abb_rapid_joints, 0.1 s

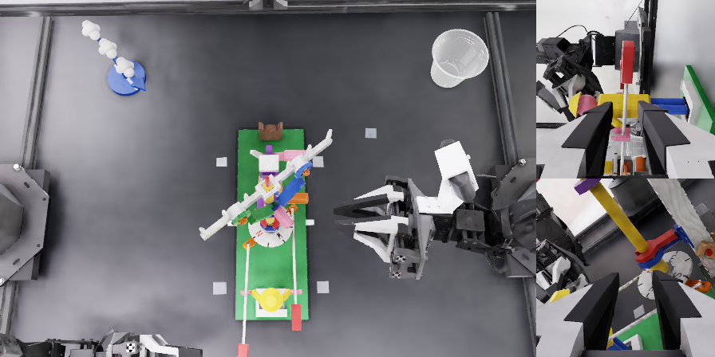R joints 17 -1 69 26 -67 24, -26 -100 168, 11 99 -4, 82 -12 -56, 23. L joints -54 32 49 124 86 -83, -196 109 90, 3 -100 1, -2 -1 -100, 18. Camera -156 -7 800, 29 1 -96, -1 -100 -1
T_ROB_R: MoveAbsJ [16.7,-1.2,68.5,25.8,-66.9,23.8], vmax, fine, tool0;
T_ROB_R: g_MoveTo 22.7;
T_ROB_L: MoveAbsJ [-54.3,31.6,48.8,124.3,85.7,-83.2], vmax, fine, tool0;
T_ROB_L: g_MoveTo 17.7;

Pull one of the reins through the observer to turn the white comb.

T_ROB_R: MoveAbsJ [21.7,4.8,66.9,27.7,-71.8,35.6], vmax, fine, tool0;
T_ROB_R: g_MoveTo 24.0;
T_ROB_L: g_MoveTo 19.1;
